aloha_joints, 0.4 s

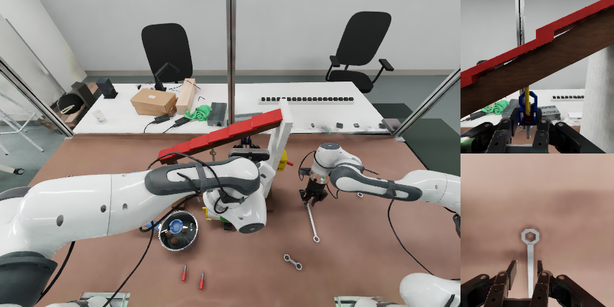R joints -61 78 80 -121 -69 95 57, 450 -409 41, -31 1 -95, -2 -100 -1, 31. L joints -42 27 -22 -96 105 114 -120, 554 -61 398, 99 -2 -14, -2 -100 0, 28. Camera 69 1 930, 63 0 -78, 0 -100 0
[-0.726, 0.463, -0.384, -1.677, 1.833, 1.997, -2.089, 0.32, -1.061, 1.358, 1.389, -2.106, -1.208, 1.657, 0.993, 0.37]

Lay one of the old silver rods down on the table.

[-0.725, 0.470, -0.384, -1.668, 1.832, 1.998, -2.084, 0.00, -1.061, 1.350, 1.409, -2.099, -1.172, 1.622, 0.993, 0.37]
